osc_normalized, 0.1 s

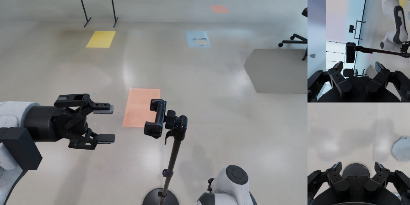R 330 -248 295, -2 -1 -100, -100 -2 2, 85. L 346 122 879, 7 -99 -12, -16 11 -98, 85. Camera 139 26 1178, 68 1 -73, 1 -100 0

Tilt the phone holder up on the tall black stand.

[0.000, 0.000, 0.000, 0.000, 0.000, 0.000, -1.00, 0.002, -0.004, 0.014, -0.006, -0.006, -0.004, -1.00]
